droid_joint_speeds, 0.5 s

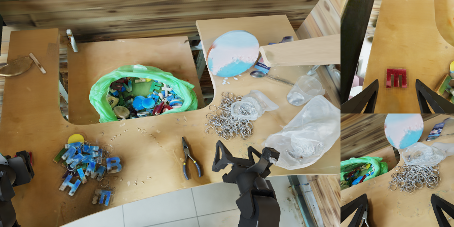R joints 1 -3 -8 -114 -14 -5 45, 443 -233 150, 93 -1 -36, -12 -94 -30, 99. L joints 14 -5 18 104 3 -5 -79, 462 333 121, 63 14 -77, 21 -98 -1, 56. Camera 272 20 750, 42 -13 -90, -10 -99 10

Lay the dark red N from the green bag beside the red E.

[0.00, 0.00, 0.00, 0.00, 0.00, 0.00, 0.00, 0.01, 0.01, 0.01, 0.00, -0.01, 0.00, 0.00, 0.00, 0.44]
